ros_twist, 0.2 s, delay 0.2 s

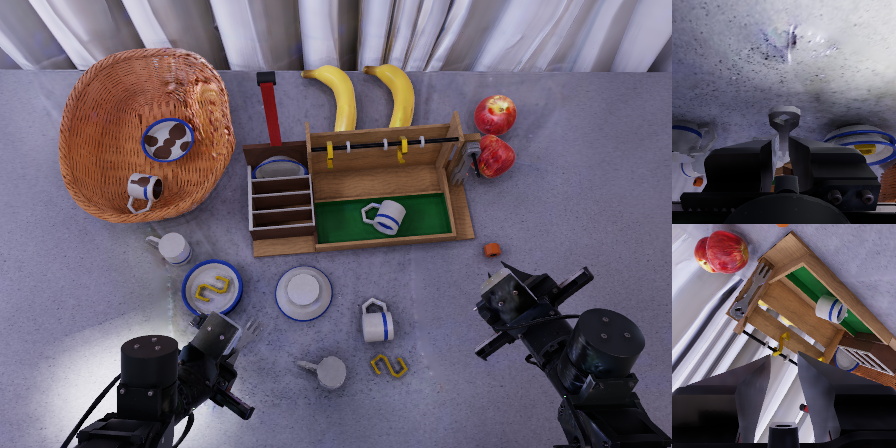R 342 -233 162, 87 18 -46, -43 74 -51, 22. L 281 155 50, 47 -39 -79, 61 79 -2, 9. Camera 156 18 804, 40 -5 -92, -9 -100 1

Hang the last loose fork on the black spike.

right_twist: {linear: {x: 0.037, y: 0.177, z: -0.093}, angular: {x: 0.10, y: -0.24, z: 0.59}}
right_gripper: {position: 0.022}
left_twist: {linear: {x: 0.100, y: -0.180, z: 0.056}, angular: {x: -0.66, y: 1.08, z: 0.37}}
left_gripper: {position: 0.000}
